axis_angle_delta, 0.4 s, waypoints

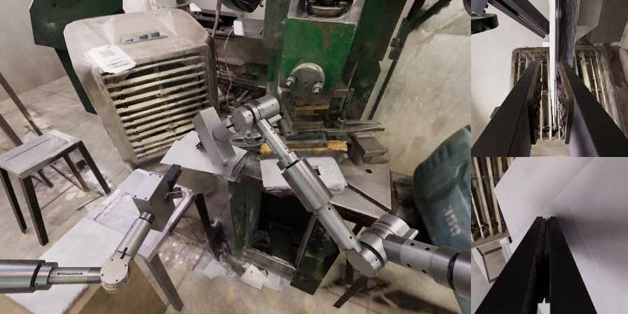R 659 110 78, 57 43 -70, -56 -42 -72, 0. L 559 176 63, 97 -25 3, 4 1 -100, 10. Base. Head 0 42. Camera 82 -2 544, 74 0 -67, -1 -100 0

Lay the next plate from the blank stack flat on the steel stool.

right position: 0.0 0.0 0.0; rotation: -0.11 -0.59 -0.80 0.6
left position: 0.5 -0.2 0.1; rotation: 0.69 0.02 -0.73 0.1; gripper: 1.0
base: 0.0 0.0 0.0
head: 0.0 -0.1
